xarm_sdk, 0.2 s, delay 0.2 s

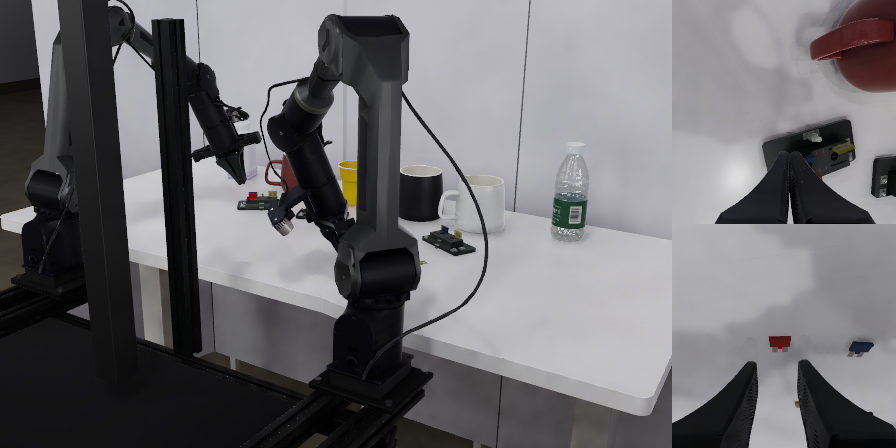R 200 -128 44, 27 -26 -93, 70 71 1, 27. L 409 263 57, 33 -20 -92, 38 -87 32, 0. Camera -826 -796 500, 79 53 -32, 56 -83 0
right.set_servo_cartesian([200.4, -127.9, 43.7, 179.4, 22.0, 135.1])
right.set_gripper_position(231)
left.set_servo_cartesian([409.5, 262.8, 57.3, 160.7, -12.1, 27.7])
left.set_gripper_position(0)

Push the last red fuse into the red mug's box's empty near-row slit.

right.set_servo_cartesian([204.2, -128.5, 34.2, 179.7, 22.9, 134.8])
right.set_gripper_position(239)
left.set_servo_cartesian([407.0, 263.1, 48.4, 161.2, -11.6, 27.6])
